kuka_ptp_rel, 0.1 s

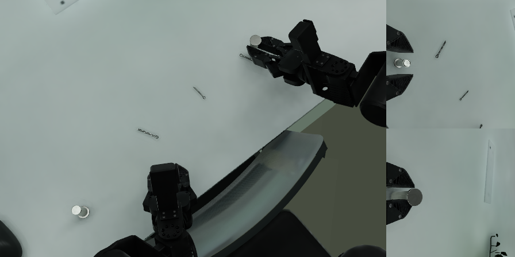R joints 11 -52 16 -100 -51 13 -9, 488 -350 47, 81 14 -57, 17 -99 0, 19. L joints -19 34 -56 -121 67 47 50, 371 -8 70, 58 -34 -74, -50 -87 1, 37. Camera 223 40 1002, 20 -15 -97, -61 -79 0

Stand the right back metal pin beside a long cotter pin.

R: PTP_REL {A1 -0.07, A2 0.06, A3 0.05, A4 0.16, A5 0.09, A6 -0.07, A7 0.05}
R: GRIP(42.6)
L: PTP_REL {A1 -0.21, A2 -0.29, A3 -0.19, A4 0.74, A5 -0.17, A6 -0.08, A7 -0.44}
L: GRIP(0.0)
